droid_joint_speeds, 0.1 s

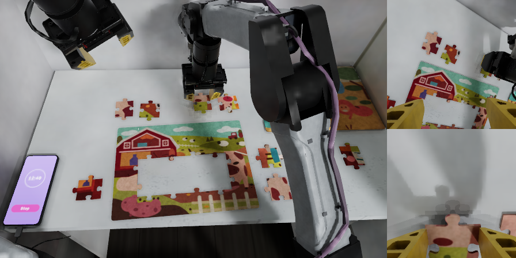R joints 21 137 113 -64 -1 17, 436 -63 25, 2 2 -100, 7 -100 -2, 43. L joints -17 92 97 -70 0 -46, 350 121 252, 39 -12 -91, 42 -86 30, 56. Camera -37 -8 571, 56 -4 -83, -5 -100 2

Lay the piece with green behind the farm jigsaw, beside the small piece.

[0.00, 0.04, -0.01, 0.02, -0.02, 0.01, 0.59, 0.00, 0.00, 0.00, 0.00, 0.00, 0.00, 0.41]
